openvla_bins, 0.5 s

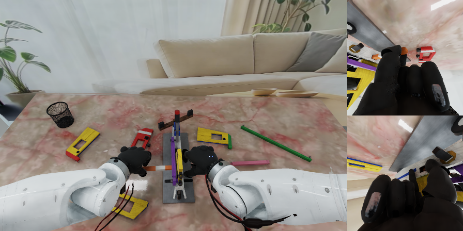R 49 184 672, -67 52 52, 3 73 -69, 33, tips -4 -133 192, 7 -170 187, -26 -133 97, -14 -131 88, 7 -125 77. L -96 186 666, 34 64 69, -6 -72 69, 12, tips -35 139 189, -30 144 180, -41 124 94, -31 126 85, -12 122 85. Camera 689, 1 -68 -73

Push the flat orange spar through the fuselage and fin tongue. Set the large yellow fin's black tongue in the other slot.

128 128 127 128 128 128 93 128 128 128 128 128 128 128 128 128 128 128 128 128 128 128 149 127 129 128 128 128 0 128 128 128 128 128 128 128 128 128 128 128 128 128 128 128
